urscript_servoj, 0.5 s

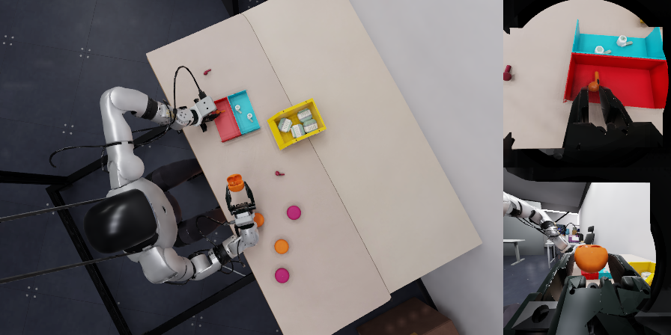R joints -18 -22 7 5 41 -7 70, 257 -25 153, 16 95 25, 99 -17 2, 49. L joints -58 91 -93 -20 -105 -4 28, 289 247 26, 71 4 -71, 5 -100 0, 16. Camera 290 -60 1077, 3 8 -100, 92 -40 0
servoj([-0.3225, -0.3787, 0.1272, 0.0935, 0.7081, -0.1225, 1.2234]) # right
rq_move(102) # right
servoj([-1.0193, 1.5797, -1.6165, -0.3528, -1.8377, -0.0737, 0.4968]) # left
rq_move(206) # left

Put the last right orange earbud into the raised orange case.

rq_move(237) # right
servoj([-1.2318, 1.8186, -1.5076, -0.5656, -1.7203, 0.3281, 0.3427]) # left
rq_move(226) # left
